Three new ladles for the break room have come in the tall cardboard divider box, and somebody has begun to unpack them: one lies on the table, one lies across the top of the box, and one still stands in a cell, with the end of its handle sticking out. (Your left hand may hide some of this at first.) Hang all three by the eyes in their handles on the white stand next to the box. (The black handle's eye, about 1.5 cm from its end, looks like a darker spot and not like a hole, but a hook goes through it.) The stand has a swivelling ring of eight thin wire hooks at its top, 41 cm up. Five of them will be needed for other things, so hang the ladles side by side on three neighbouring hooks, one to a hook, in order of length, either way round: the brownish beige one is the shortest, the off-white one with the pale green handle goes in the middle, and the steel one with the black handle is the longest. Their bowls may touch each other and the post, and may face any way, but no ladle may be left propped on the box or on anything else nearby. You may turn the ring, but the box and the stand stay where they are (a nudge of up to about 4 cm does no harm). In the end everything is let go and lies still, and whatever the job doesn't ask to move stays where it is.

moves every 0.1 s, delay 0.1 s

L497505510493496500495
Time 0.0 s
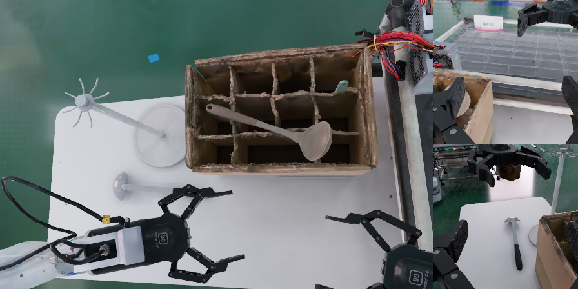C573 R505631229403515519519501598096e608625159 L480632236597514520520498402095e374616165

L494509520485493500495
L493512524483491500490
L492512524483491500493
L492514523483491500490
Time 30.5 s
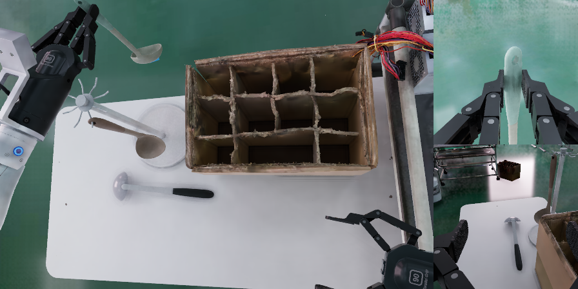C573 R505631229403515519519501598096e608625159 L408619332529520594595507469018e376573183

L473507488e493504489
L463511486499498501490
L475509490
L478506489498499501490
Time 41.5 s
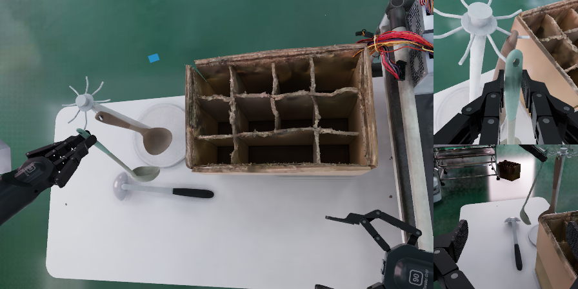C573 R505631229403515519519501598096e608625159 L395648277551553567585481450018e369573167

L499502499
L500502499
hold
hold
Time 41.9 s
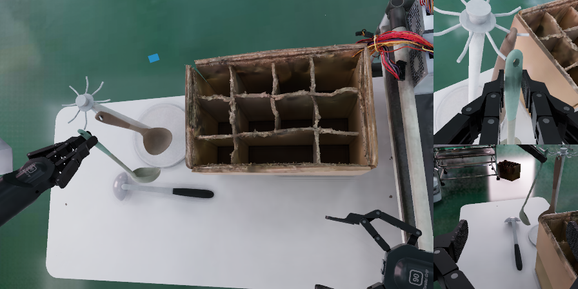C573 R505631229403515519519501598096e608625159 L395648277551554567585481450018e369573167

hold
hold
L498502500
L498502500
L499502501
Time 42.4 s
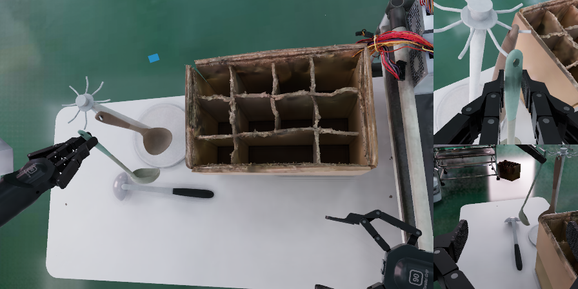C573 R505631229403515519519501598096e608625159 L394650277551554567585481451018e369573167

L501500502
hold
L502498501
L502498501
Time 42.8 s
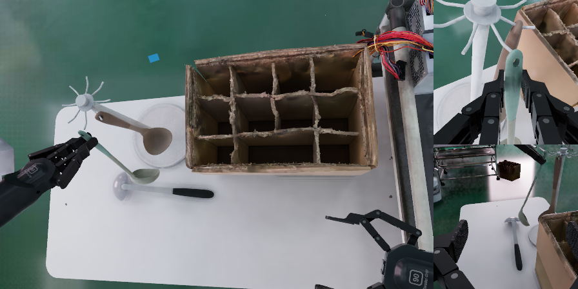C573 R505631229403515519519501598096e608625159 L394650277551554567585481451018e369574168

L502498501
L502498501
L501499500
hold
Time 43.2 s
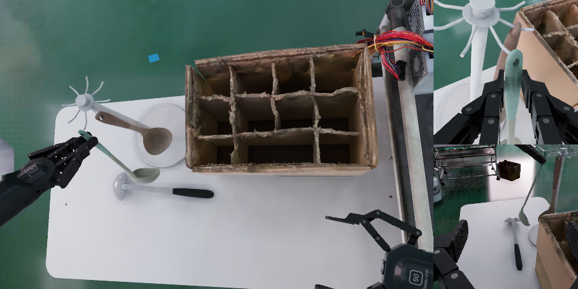C573 R505631229403515519519501598096e608625159 L394650277551554567585481451018e369574168

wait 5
L500501501
L500501502500499501490
L500501503
L499501503
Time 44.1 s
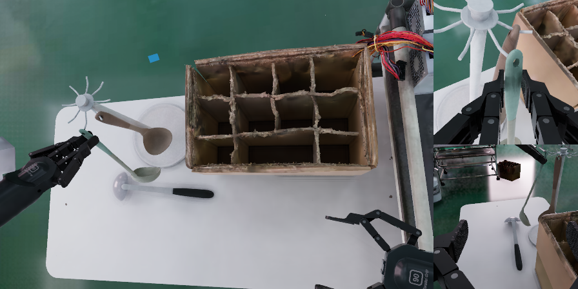C573 R505631229403515519519501598096e608625159 L395649278551554567585482451018e369573168

L498503503
L499502504
L501501506
L500502507
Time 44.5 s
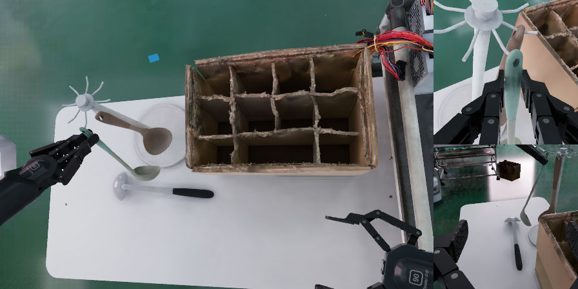C573 R505631229403515519519501598096e608625159 L394651279550554567585482451018e369574168

L501502507501499500490
L502502507502497500490
L501501505502497500490
L500503504502496501490
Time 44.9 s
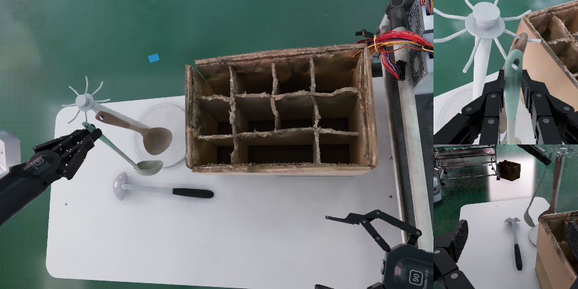C573 R505631229403515519519501598096e608625159 L396651282549553570587482453018e368574167

L501503505504494501490
L502503504504494501490
L501502503504493501490
L502501504505492502490
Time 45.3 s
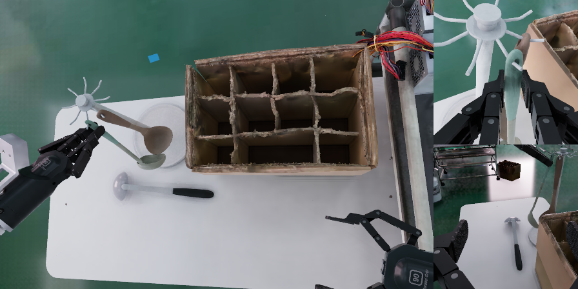C573 R505631229403515519519501598096e608625159 L397652284542549576590486460018e366575159

L501501502503495501490
hold
L498500501e499505497
Le499505497
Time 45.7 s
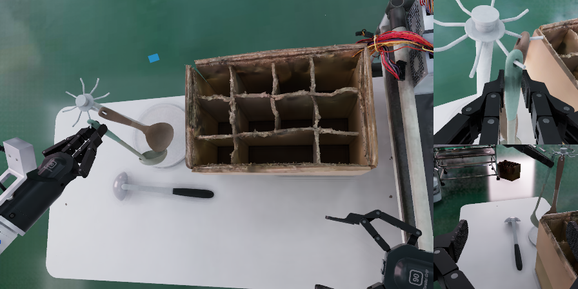C573 R505631229403515519519501598096e608625159 L398652284539548579592486463018e365577153

L498501500
hold
hold
hold
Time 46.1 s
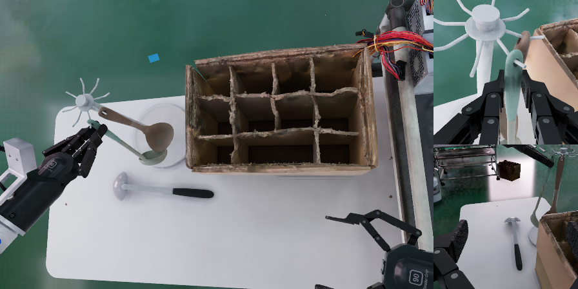C573 R505631229403515519519501598096e608625159 L397652284538548579592487463018e365577153

hold
hold
hold
L500500500500500500514
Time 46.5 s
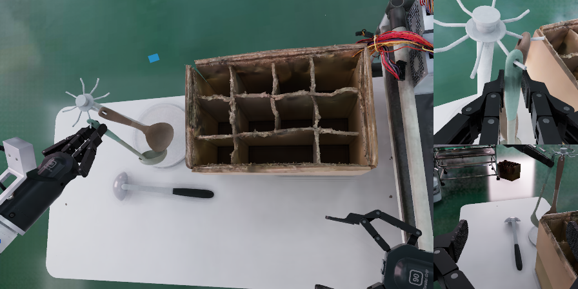C573 R505631229403515519519501598096e608625159 L397652284538548579592487463018e365578153

L500500500500500500513
L500500500500500500511
hold
hold
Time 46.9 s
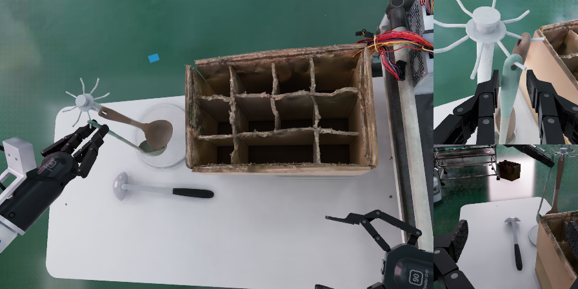C573 R505631229403515519519501598096e608625159 L397652285538548579592487463029e365578153

hold
hold
hold
hold
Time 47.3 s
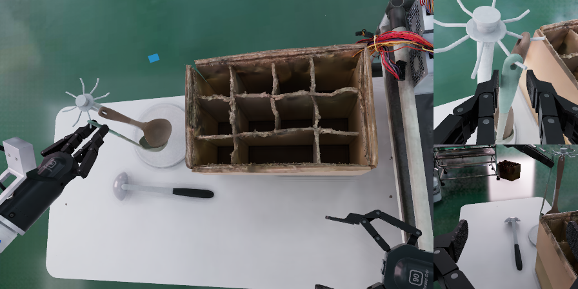C573 R505631229403515519519501598096e608625159 L397652285538548579592487463029e364578152

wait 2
L497498492
L493495484
L492495474
L490494468500502502500
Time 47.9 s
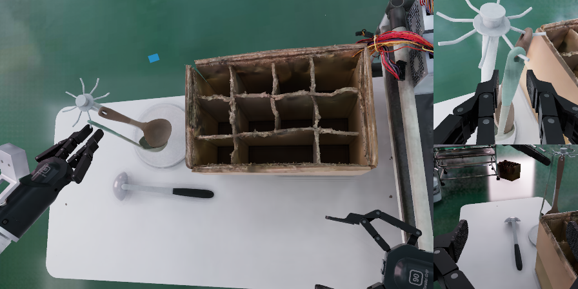C573 R505631229403515519519501598096e608625159 L394650279538548579592486464029e364582146

L492498476501502503500e501529474
L498513483499505507500
L510528483496509510500
L511523488496508508500
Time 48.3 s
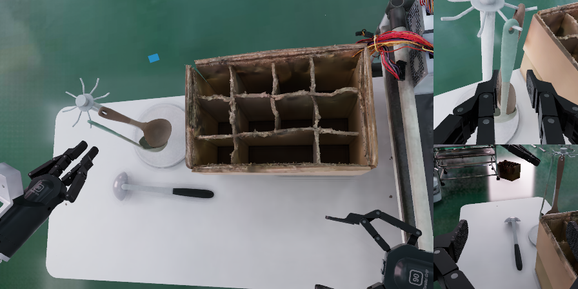C573 R505631229403515519519501598096e608625159 L393654271539552576591494458029e364589140

L511526489496508509500
L513531489495510511500
L512526491496508508500
L511525492496508508506
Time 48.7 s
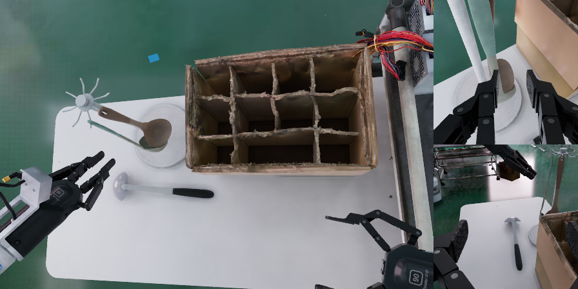C573 R505631229403515519519501598096e608625159 L397664267540561569585503448029e364584145

L512531490496510510506
L511526491496508508500
L510526490495508508500
L511530490495511510500e502494520
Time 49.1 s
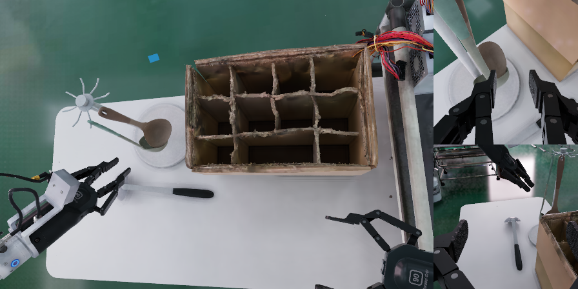C573 R505631229403515519519501598096e608625159 L400675264539569561578511438034e364580151

L511525491496509507500e502499515
L509524492496509508500
L510530490495511511500
L509523492497509508500
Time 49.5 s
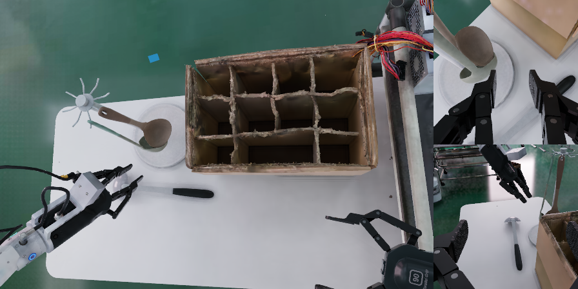C573 R505631229403515519519501598096e608625159 L403686260537577551567516427034e366577159

L509525490496509508505
L509530490495511510505
L510522493496509507500
L508524491495509508500
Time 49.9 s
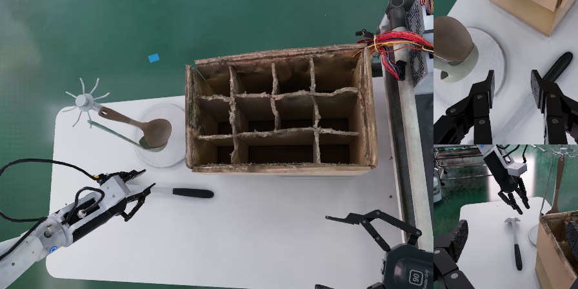C573 R505631229403515519519501598096e608625159 L407696256534584543555519419039e369575169

L508530491494512511500
L508522493496510507500
L507522492496509507500
L508528491495511510500
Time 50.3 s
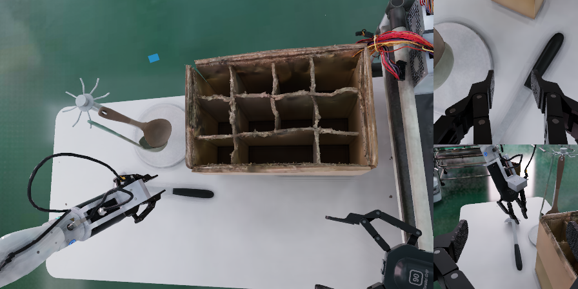C573 R505631229403515519519501598096e608625159 L408705254529589534542520411039e375574180

L513533489493515512500
L511534489492515513500
L509533491493514513500
L510531491493514512500e536507539
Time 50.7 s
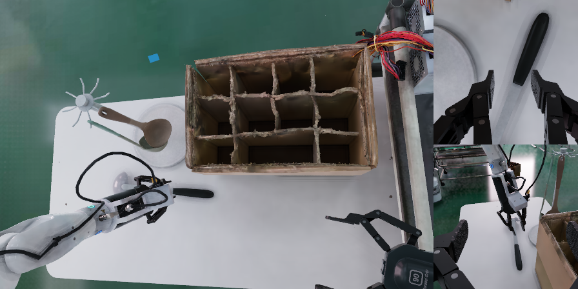C573 R505631229403515519519501598096e608625159 L412718250518596520520517404039e385574194

L506519494496509508500
L506516496496508507500
L505517496496509508500
L507518495496509508500
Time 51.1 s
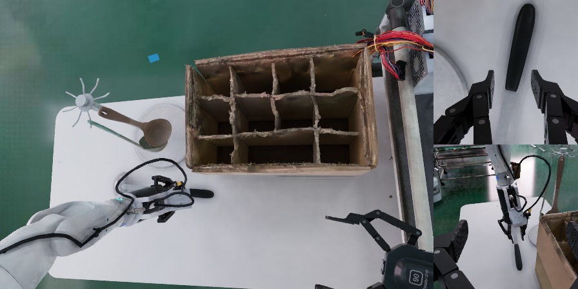C573 R505631229403515519519501598096e608625159 L415726248509599513506513401039e396577204

L503512496497505505500
L502509499498504504500
L502508499498504505500
L504509498497505505500
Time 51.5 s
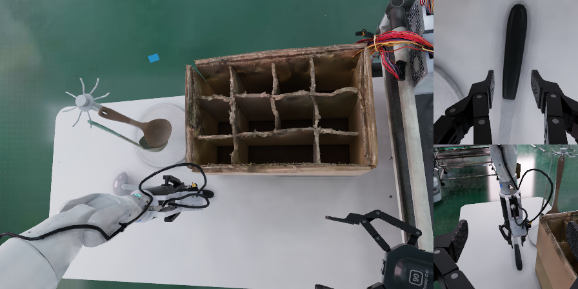C573 R505631229403515519519501598096e608625159 L417730247503599510499510400039e405579210

L502508499498504504500
L502507498498503504500
L502507498498504504500
L502507499498504504500e510509505
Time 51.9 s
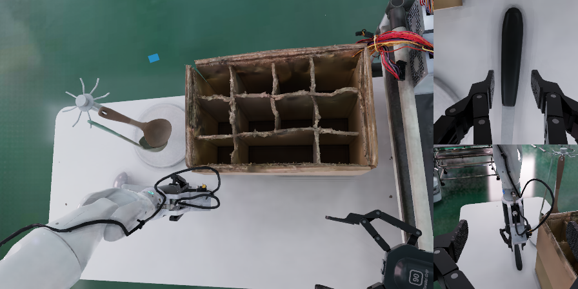C573 R505631229403515519519501598096e608625159 L418733248498600507494507400039e411581213

L500505498499502503500e504507502
L501502499
hold
L502500499
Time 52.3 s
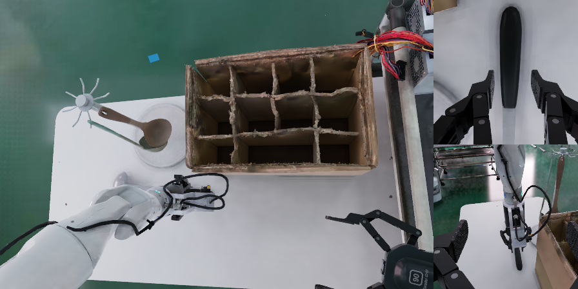C573 R505631229403515519519501598096e608625159 L417734247495600507492506401039e413583213

L502500499
hold
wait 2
L501509501
L501518503499501499500
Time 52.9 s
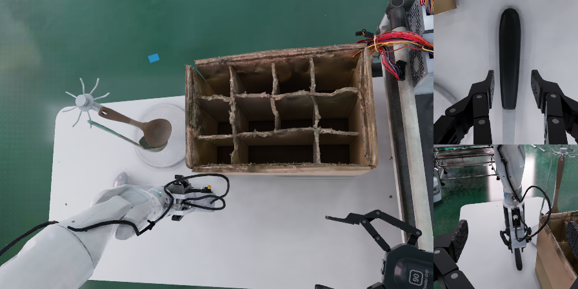C573 R505631229403515519519501598096e608625159 L418735247495600507492506401039e413585213

L501521503
L499520504
L499518502
L499515501
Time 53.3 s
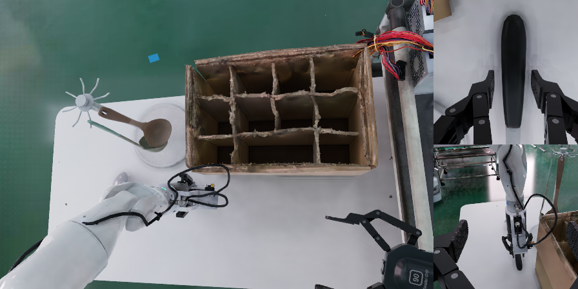C573 R505631229403515519519501598096e608625159 L418744249496600506491506401039e414593213

L499508500
L499503500
L500500501500500500462
L500500501500500500461
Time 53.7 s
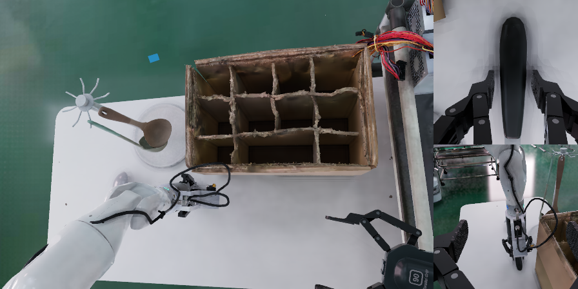C573 R505631229403515519519501598096e608625159 L418746249496600506491505401028e415596213

L500500501500500500472
L499500500500499500478
L499500500500500500478
L499500500500500500478
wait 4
L498490499
L495481498
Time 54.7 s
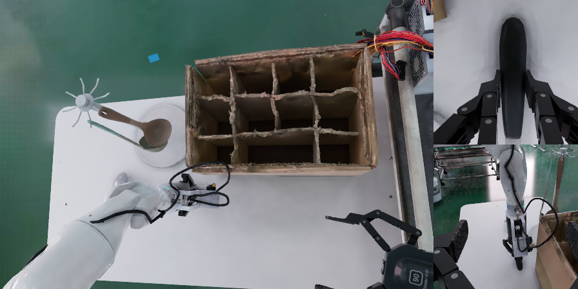C573 R505631229403515519519501598096e608625159 L418745248497600505491505400023e413593213

L489464500
L486454499
L490469500
L495490500
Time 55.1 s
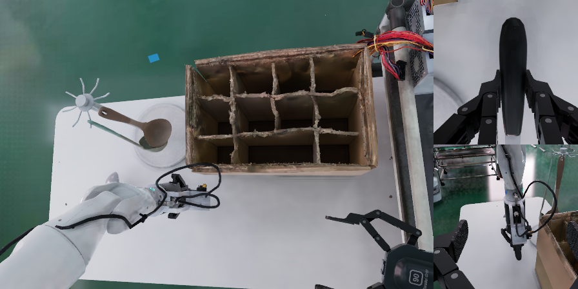C573 R505631229403515519519501598096e608625159 L415731249497600506491506401023e410583212

L498500497
L498499499
L498499499
L498499501
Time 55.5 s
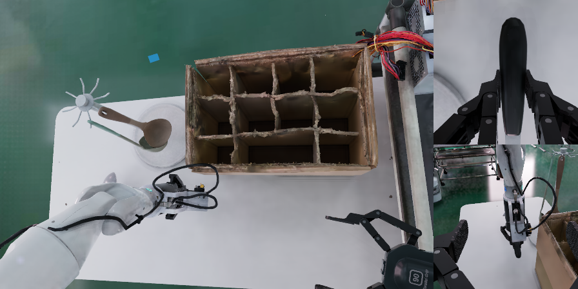C573 R505631229403515519519501598096e608625159 L415731248497600505491505401023e408581211

hold
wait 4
L490485503503496494490
L481469506506491487490
L476462511508487484490
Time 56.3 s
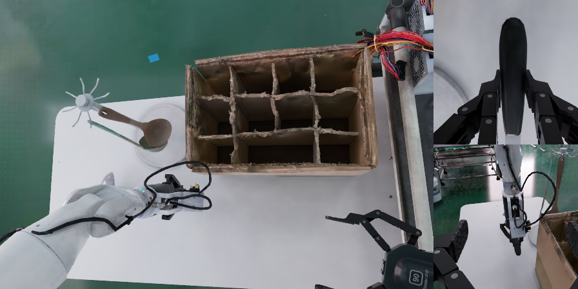C573 R505631229403515519519501598096e608625159 L410725249504599509496510401023e400580206

L483463510507487484490
L485464512508487484490
L486463514509487484490
L486465512509487485490
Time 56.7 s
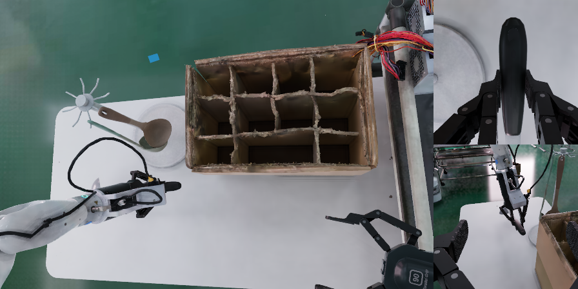C573 R505631229403515519519501598096e608625159 L404711253523595522515519403023e380578188

L488466513509488485490
L488467512509488485490
L488468511509487485490
L489469509509487485490
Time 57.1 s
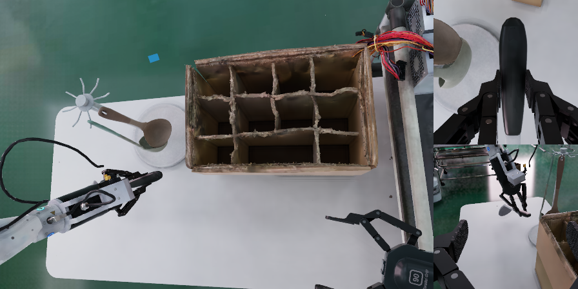C573 R505631229403515519519501598096e608625159 L399698258537585538535525410023e371581174

L489469510509488485490
L489470510508488485490
L489470510508487485490
L489469510509487485490e494508476
